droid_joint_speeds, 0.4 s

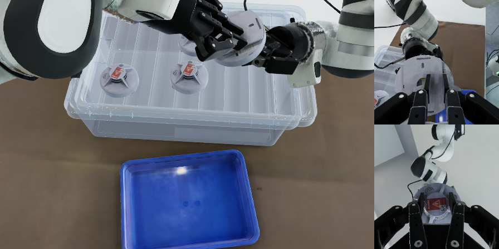R joints 30 16 -20 -111 103 51 70, 412 -39 450, -55 71 45, -75 -65 11, 45. L joints -26 -24 -14 -114 -42 127 55, 388 -31 508, 22 -72 -66, -97 -23 -6, 20. Camera 1 13 910, 50 4 -87, 7 -100 -1

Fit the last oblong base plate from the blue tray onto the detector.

[0.00, 0.00, -0.01, 0.00, 0.01, 0.00, 0.01, 0.94, -0.02, 0.00, -0.01, -0.08, -0.03, 0.07, 0.03, 1.00]
